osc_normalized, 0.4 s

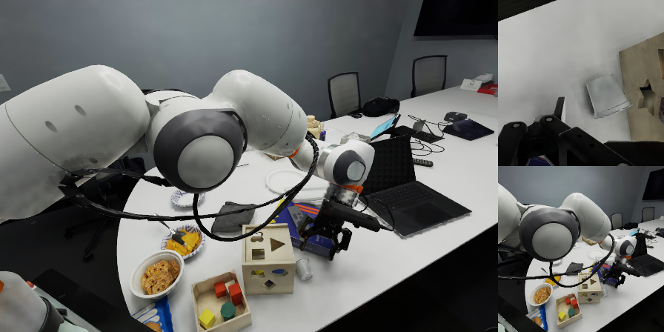R 475 -389 80, -51 19 -84, -26 89 36, 88. Camera 23 -415 646, 77 38 -51, 42 -91 -5

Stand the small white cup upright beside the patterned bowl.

[-0.001, 0.003, -0.006, 0.000, 0.000, 0.000, -0.99]
